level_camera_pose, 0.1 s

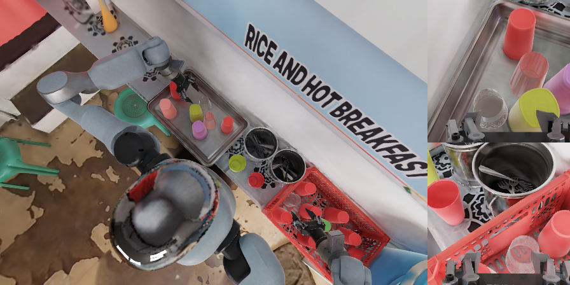R 351 944 -78, -13 83 54, 99 6 15, 61. L -96 971 448, 43 88 -19, -39 -1 -92, 68. Camera 1142, -1 98 22, 100 1 0
R588736230487583554599506515061 L476743362543588481461499408068

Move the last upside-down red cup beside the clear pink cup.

R580736244473581553592506539062 L465743370544589486469500405068
